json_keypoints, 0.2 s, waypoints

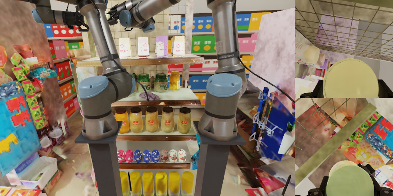R 487 318 239, 30 91 -27, -70 2 -71, 61. L 490 390 239, 40 -91 -5, 17 3 98, 78. Camera -565 2 112, 93 6 -36, 5 -100 -3
{"right": {"points": [451.3, 208.3, 272.0, 515.8, 317.2, 268.1, 458.9, 318.9, 210.8]}, "left": {"points": [441.4, 499.7, 244.5, 498.6, 391.5, 287.0, 481.5, 388.8, 190.7]}}

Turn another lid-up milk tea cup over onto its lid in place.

{"right": {"points": [450.1, 202.2, 268.4, 501.4, 311.3, 251.2, 472.6, 312.5, 222.1]}, "left": {"points": [443.4, 521.8, 243.6, 501.3, 413.4, 290.2, 482.3, 411.0, 184.4]}}
